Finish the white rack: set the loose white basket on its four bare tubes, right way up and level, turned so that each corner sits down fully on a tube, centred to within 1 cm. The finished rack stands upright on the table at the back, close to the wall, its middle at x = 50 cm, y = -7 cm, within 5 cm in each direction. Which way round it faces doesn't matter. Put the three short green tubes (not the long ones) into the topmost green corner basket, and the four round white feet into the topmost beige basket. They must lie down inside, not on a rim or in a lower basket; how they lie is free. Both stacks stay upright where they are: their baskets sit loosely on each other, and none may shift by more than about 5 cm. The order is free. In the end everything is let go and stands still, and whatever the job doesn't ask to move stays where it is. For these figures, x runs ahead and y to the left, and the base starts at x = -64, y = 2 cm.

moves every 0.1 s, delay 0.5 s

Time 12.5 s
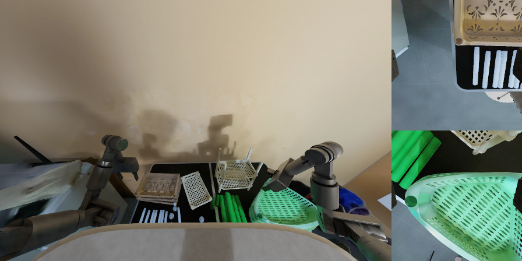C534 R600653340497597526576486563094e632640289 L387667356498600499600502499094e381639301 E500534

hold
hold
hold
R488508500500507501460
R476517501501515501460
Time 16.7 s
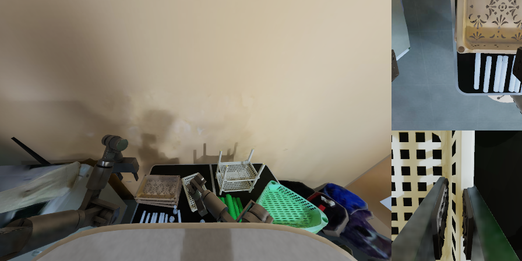C534 R512733341526596510537500407009e547637282 L391667355498600499600502498094e385639300 E500534

hold
R500495500500502500492
R500489500500504500492
R498482502500504500492
R496478505500503500492
R496464507
R498453507
R496450508
R494450508
R497447511501496500492e505489521
R502446514501493500492
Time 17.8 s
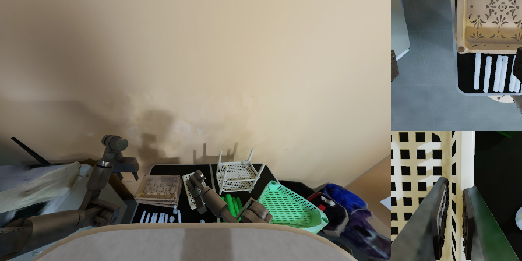C534 R511722342526596508532499405009e547636284 L391667355498600499600502499094e385639300 E500534

R509443518502491499492
R513439521502489499492
R515440522502489499492
R515438523503490499492e515478533
R516439522502490499492e515474534
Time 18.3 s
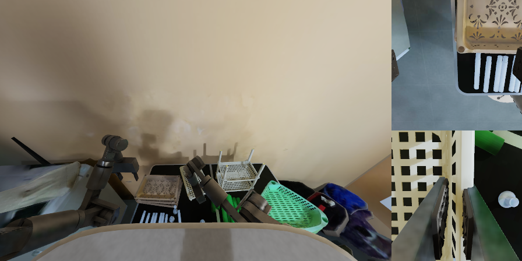C534 R510694347526596510537500407009e549631292 L391667355498600499600502499094e385639300 E500534

R518440523502491499492
R519438523502491499492
R518440522502491499492
R529450528503485499492
R538464532504480498492
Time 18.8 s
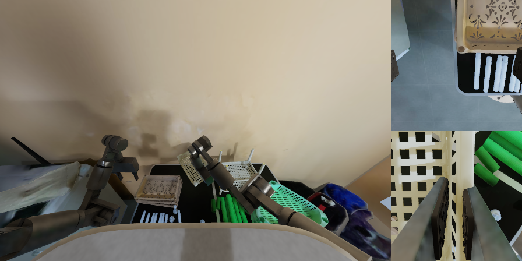C534 R517662358525595518556501417009e555622306 L391667355498600499600502498094e384639300 E500534

R550468529505476497492e546499516
R555468524506473497492e552504512
R558470517506473498492
R559470513505472497492
R560469502504477497492
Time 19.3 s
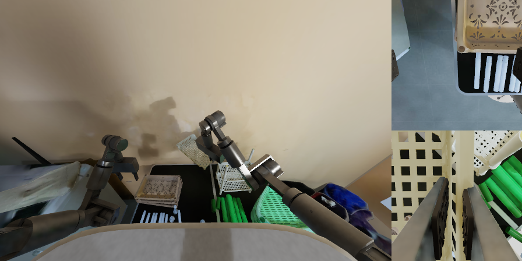C534 R531635371521594529576503435009e568610320 L391667355498600499600502499094e385639300 E500534

R560468493504482498492e547498500
R556471488503485499492e540499497
R555472483503486500493
R543478486503489499492
R531485490502492499493
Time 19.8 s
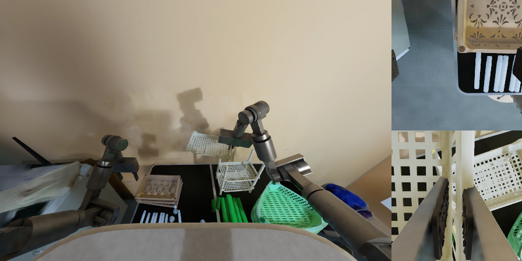C534 R560618378507589545598502482009e596609325 L391667355498600499600502498094e385639300 E500534

R516492495501496500492
R505497499
hold
hold
R508510506
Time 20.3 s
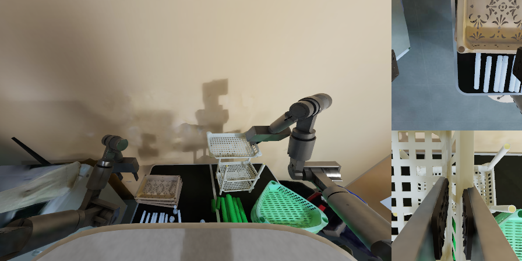C534 R585605371497587550600500507009e616607325 L391667355498600499600502498094e385639300 E500534

R516520512
R523528515
R526531517
R527533516
R526532516
R527533517e510521479
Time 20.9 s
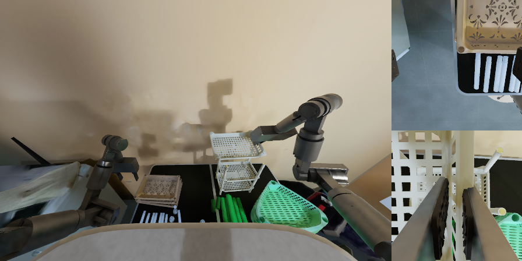C534 R589608374496586551600500507009e622609321 L390667355498600499600502499094e384639300 E500534

R527533517e506520480
R524531515
R522529514
R514522509
R506515503
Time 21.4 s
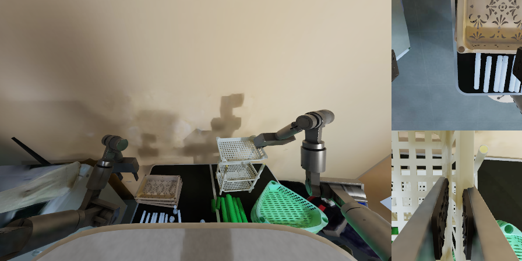C534 R603625383496586551600500508009e632620311 L391667355498600499600502498094e385639300 E500534

R503514501
R501513501
R500511497498501499492
R501509493e495504498
R501508493495500500492
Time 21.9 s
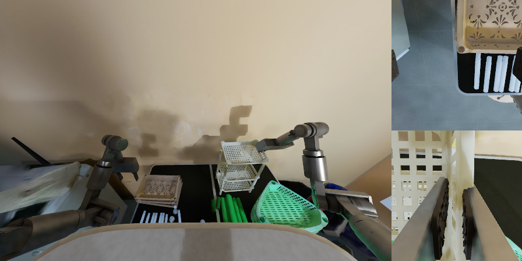C534 R612638389496586550600500507009e636627303 L391667355498600499600502498094e384639300 E500534

R500509494492500500492
R500507499490500499492
R499508501488500499492
R499507503491500500492
R499507503494500500492
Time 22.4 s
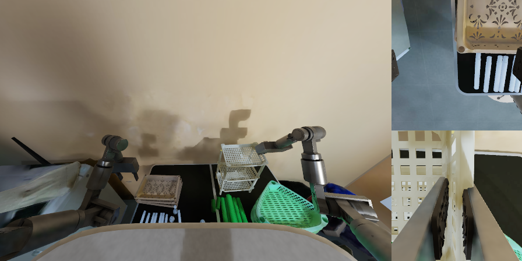C534 R613644387498589546600500506009e635629302 L391667355498600499600502498094e385639300 E500534

R499507503496499499492
R499507503496500499492
R499508502e490502502
R499508502e491506499
R499505501
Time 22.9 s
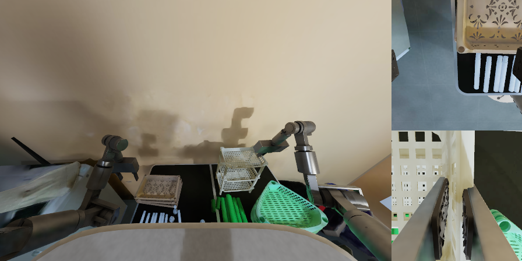C534 R612649387498595531600500506009e632625307 L391667355498600499600502499094e385639300 E500534

hold
hold
hold
R500500500500499500528
R500500500500500500528
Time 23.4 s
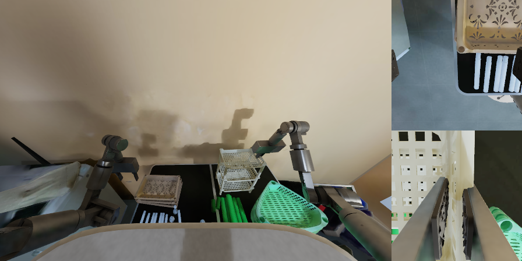C534 R612652388499596528600499506009e629624309 L391667355498600499600502498094e385639300 E500534

R500500500500500500515
hold
hold
hold
R500485498
R500471496
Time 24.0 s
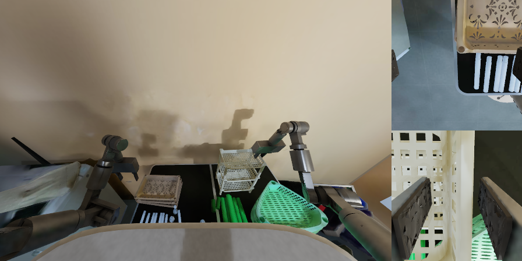C534 R612652388499596528600499506036e629624309 L391667355498600499600502498094e384639300 E500534

R500471484505500501522
R501476473509500501522
R502488455514500501506
R502495443519500501500
R503506446519500501500e514546430
R503514453517500501500e511544421
R501529473518500502500
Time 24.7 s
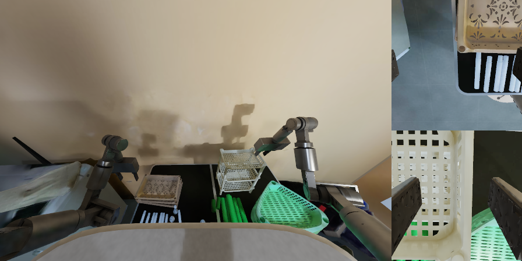C534 R612641382498594534600500507058e631626304 L391667355498600499600502498094e385639300 E500534

R501545490518500501500
R501544494513501501500
R501537495509501501500
R500519498505500500500
R499505499
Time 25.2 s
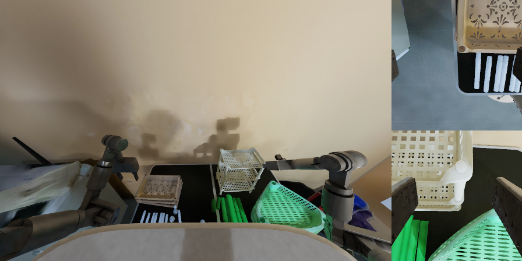C534 R613644360496575566600500506058e637645271 L391667355498600499600502498094e385639300 E500534

hold
hold
hold
R499508509
R499517519
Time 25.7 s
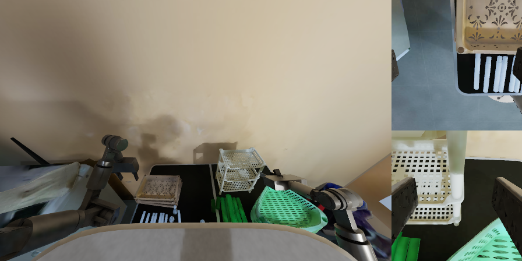C534 R613658358496564577600500506058e636654238 L391667355498600499600502498094e385639300 E500534

R498519521
R498517520
R498516519
R498514518
R499508510500500500460
R500502503500500500460
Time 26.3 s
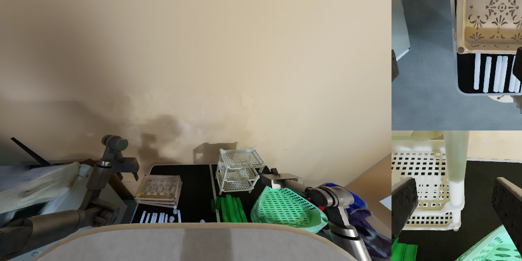C534 R613664364496564577600499506058e634655240 L391667355498600499600502498094e385639300 E500534

R500500500500500500461
R500499500500500500477
R500499500500500500484
R500500500500500500484
R500500500500500500484
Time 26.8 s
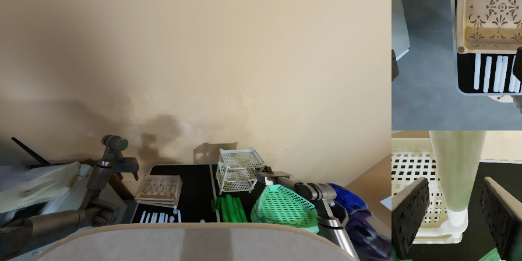C534 R612670371496564577600499506023e632656243 L391667355498600499600502498094e385639300 E500534

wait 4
R498488501
R496477503
R485479513
R475484521500501501490
R465491528500502501490
R459496533
R456497534501501501490
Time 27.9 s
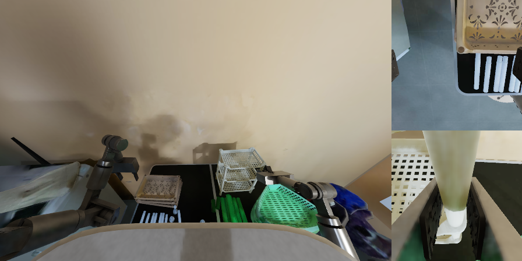C534 R611666371496565576600498507017e629656248 L391667355498600499600502498094e385639300 E500534

R458498533501502501490
R457498533
R459500531500501500490
R466503526
R471504522
